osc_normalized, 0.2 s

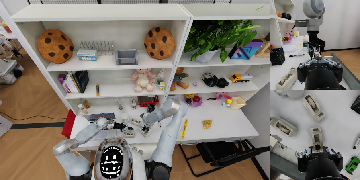R 390 -215 63, 1 0 -100, 50 -87 1, 40. L 384 -88 159, -12 -96 -26, -99 13 0, 3. Camera -108 -64 1288, 65 -4 -75, -4 -100 2

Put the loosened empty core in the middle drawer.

[-0.060, 0.024, 0.116, -0.005, 0.009, -0.038, 1.00, 0.000, 0.000, 0.000, 0.000, 0.000, 0.000, 1.00]
